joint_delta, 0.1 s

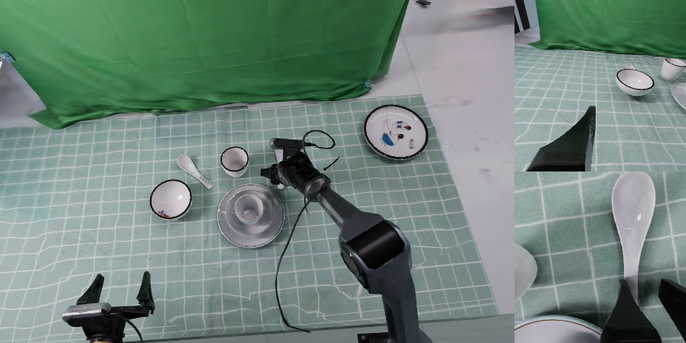R joints 26 127 -92 -16 37 42, 456 -95 23, 33 2 -94, -11 -99 -6, 35. L joints -1 1 3 -6 16 1, 177 286 141, 96 -4 -28, -1 -100 9, 99. Camera 46 -15 936, 42 0 -91, -5 -100 -2

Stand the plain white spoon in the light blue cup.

R509495480479523522501
